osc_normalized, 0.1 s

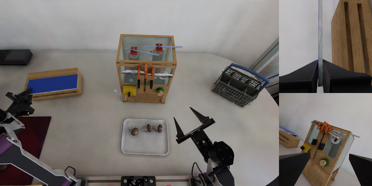R 253 -190 271, 88 47 9, 40 -83 39, 77. L 439 566 175, 97 -23 -2, -2 -1 -100, 6. Camera 5 1 848, 52 -1 -85, -1 -100 1

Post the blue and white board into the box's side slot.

[0.000, 0.012, -0.001, -0.034, -0.028, 0.014, -0.80, -0.030, -0.058, 0.018, 0.003, -0.002, 0.008, 1.00]
